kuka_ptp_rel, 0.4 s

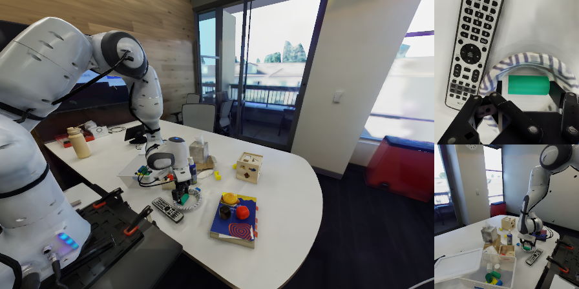R joints -3 46 -1 -135 32 179 43, 426 -70 34, -2 1 -100, 98 18 -2, 71. Camera -7 -537 643, 78 45 -43, 50 -87 -1

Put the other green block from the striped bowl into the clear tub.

PTP_REL {A1 0.02, A2 -0.13, A3 -0.03, A4 -0.13, A5 -0.31, A6 0.06, A7 0.28}
GRIP(66.8)
